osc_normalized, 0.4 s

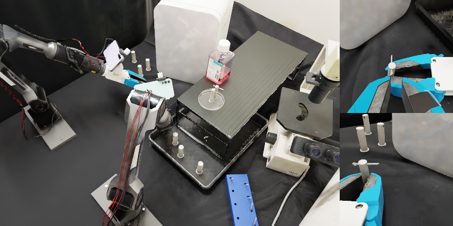R 423 79 19, 54 75 -38, 81 -58 0, 11. L 385 90 83, 68 -40 -62, -44 -89 10, 14. Camera -108 -562 904, 44 44 -79, 71 -71 0

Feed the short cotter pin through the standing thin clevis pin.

[0.000, 0.000, 0.000, 0.000, 0.000, 0.000, 1.00, 0.000, -0.007, 0.008, 0.000, 0.000, 0.000, 0.80]
